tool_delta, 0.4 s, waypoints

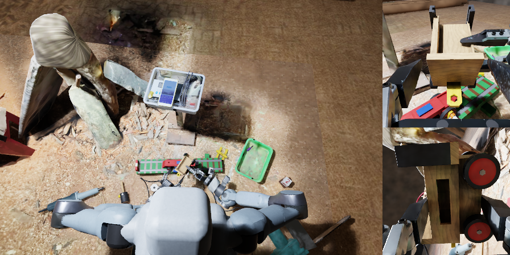R -17 1283 303, -80 0 60, 20 94 27, 57. L -70 1260 266, 59 17 79, 80 0 -60, 74. Camera 1568, 0 92 40, 100 0 0

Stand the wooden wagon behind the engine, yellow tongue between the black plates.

R500500500500500500458 L498499501500500499459
